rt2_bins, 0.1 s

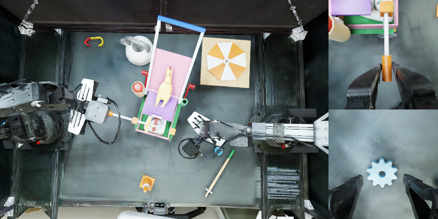R 5 -165 37, 0 -1 -100, -67 -75 1, 59. L 51 179 221, -12 -49 -87, -97 24 0, 14. Camera 11 3 855, 8 -1 -100, 1 -100 2

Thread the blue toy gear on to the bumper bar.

0 128 127 123 127 128 129 0 128 128 128 128 128 128 255
